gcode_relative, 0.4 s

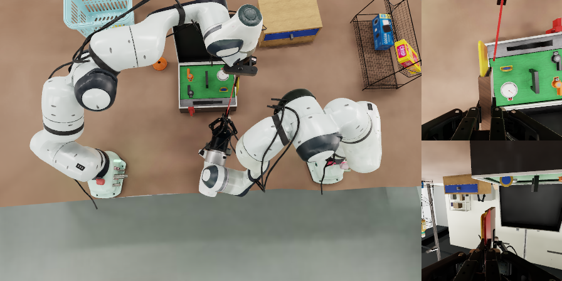R 167 -65 192, 95 -31 8, 31 95 0, 4. L 343 -121 251, 7 -1 -100, 16 99 0, 17. Camera -156 16 1217, 20 0 -98, -6 -100 -1

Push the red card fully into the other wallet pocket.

T1 G91 G1 X0.8 Y0.4 Z0.5 A0.0 B0.0 C0.0 S0.4
T2 G91 G1 X0.0 Y0.0 Z0.0 A0.0 B0.0 C0.0 S0.3
